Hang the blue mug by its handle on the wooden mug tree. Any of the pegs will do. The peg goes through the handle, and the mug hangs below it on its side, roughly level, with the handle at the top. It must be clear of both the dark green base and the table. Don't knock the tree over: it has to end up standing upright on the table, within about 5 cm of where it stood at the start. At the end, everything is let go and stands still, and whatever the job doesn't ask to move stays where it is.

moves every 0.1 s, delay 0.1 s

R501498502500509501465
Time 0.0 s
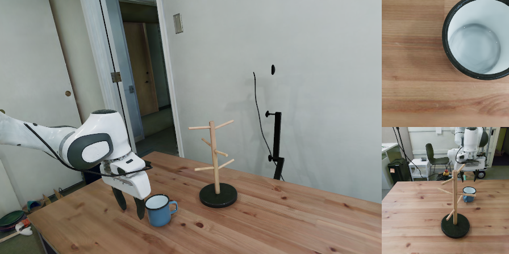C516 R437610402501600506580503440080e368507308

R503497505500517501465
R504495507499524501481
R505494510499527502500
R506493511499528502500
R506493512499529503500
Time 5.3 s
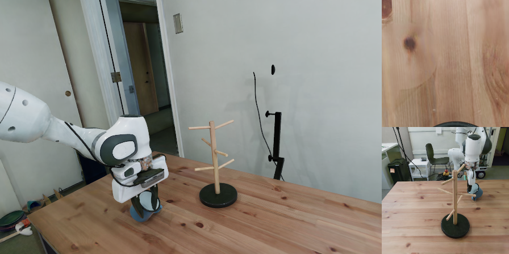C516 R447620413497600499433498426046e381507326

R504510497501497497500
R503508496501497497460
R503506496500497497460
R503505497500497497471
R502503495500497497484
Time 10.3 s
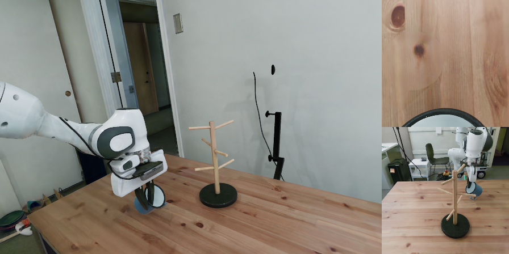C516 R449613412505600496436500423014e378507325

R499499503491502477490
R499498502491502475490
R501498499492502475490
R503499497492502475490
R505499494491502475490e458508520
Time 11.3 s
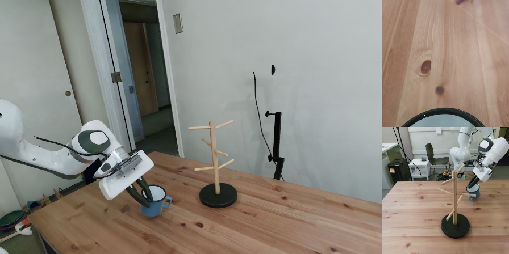C516 R450613415554580474441515420014e360512336

R511506484489503471490
R511503489494503479490e428561534
R511503494499502486490e446552526
R511504497501501492490
R511504498501500495490
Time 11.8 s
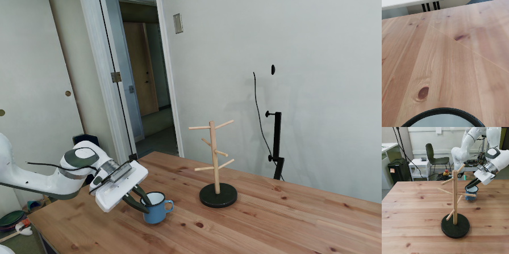C516 R450615411572560465444520420014e335528348

R510507499e477532516
R508510500e477533516
R509507500
R510503499501500496490
R509502499501500496490
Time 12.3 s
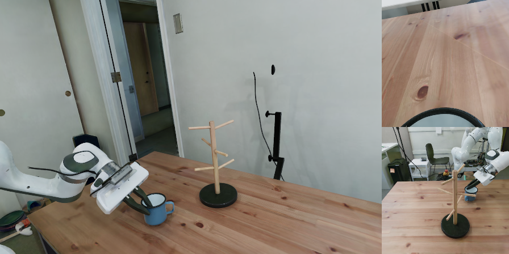C516 R450617411572560465444520420014e330534351

R508502499
R508503499
R508503499
R508504499
R508504499
R508503499
R508503499
R508504499
R507504499
R507504499
R507503499
R508503499
R508503499
R507503500
R507503500
R508503499
R508503500
R507503500
R507503500
R508503499
R508503500
R507503500
R507504500
R508505500
R508505500e485524510
R508505499e485524510
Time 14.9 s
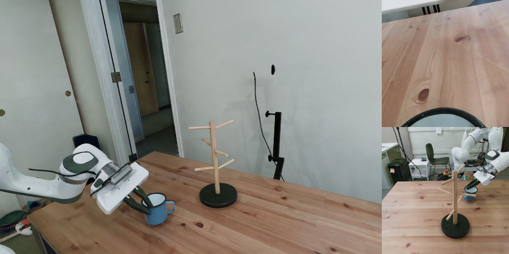C516 R450617411572559464444521420014e328536351

R509503499501500498520
R509502499500499496520
R509503499501499497514
R508504499
R507505499
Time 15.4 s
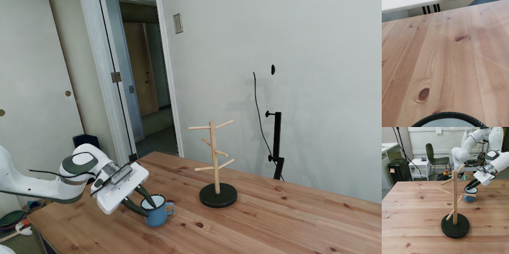C516 R451617411573559465444521420032e327538352

R507505498
R507505498501500498513
R507505498501500498513
R507505498501500498506
R507505498
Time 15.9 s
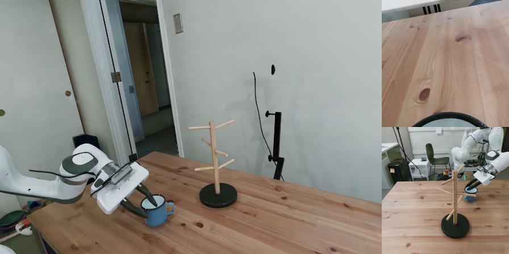C516 R451617411573559465444521420045e326538352

R507505498
R507504498
R504502499504501505500
R499500501508502512500
R494499503511503519500e518474491
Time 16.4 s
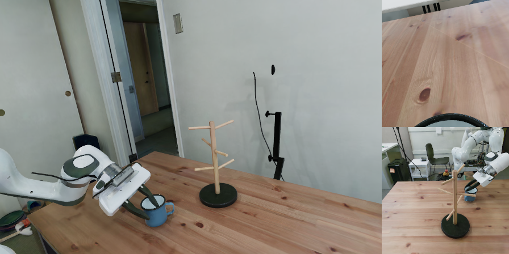C516 R452618411572560465444522420045e325541353

R491499504514503524500e526464486
R487501505515503527500
R482504505515504529500
R478509506515504532500
R474512507515504534500
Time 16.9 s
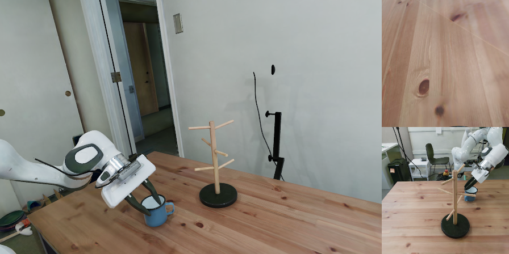C516 R454615411559576473437522426045e329536352

R474513508515504535500
R474513508515504535500
R475513507515503535500
R476512507515503534500
R477512507515503534500
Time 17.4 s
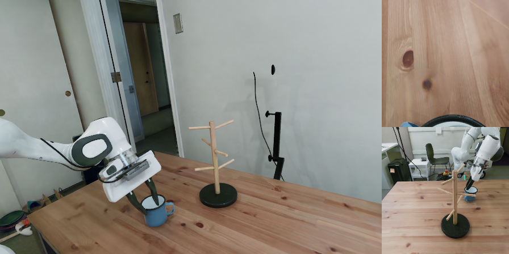C516 R451615412533594487429515431045e342522346

R478512507514503534500
R480511507510502528500
R482511506506501521500
R482510507503500516500
R482510506501500513500
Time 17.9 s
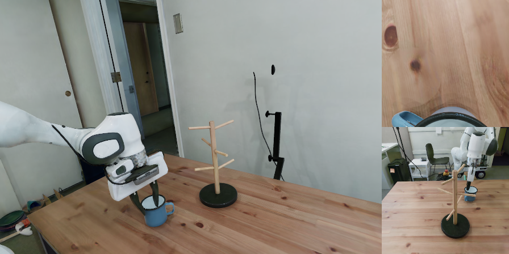C516 R450616412511599499424507435045e354515341

R482508505501500511500
R483508504500500511500
R485508503500500510500
R486508502500500510500
R486508502500501510500
